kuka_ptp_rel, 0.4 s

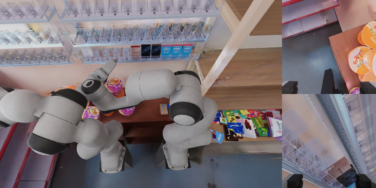R joints -5 7 79 -115 -87 69 108, 374 152 525, 81 -59 1, -35 -46 82, 65. L joints 35 -10 34 -127 6 119 41, 174 700 346, 0 0 -100, 94 -35 0, 78. Camera -191 12 1104, 52 -1 -85, -4 -100 -2

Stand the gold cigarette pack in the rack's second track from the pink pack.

R: PTP_REL {A1 -6.02, A2 -11.99, A3 -3.86, A4 -8.09, A5 15.79, A6 1.47, A7 -9.63}
R: GRIP(64.8)
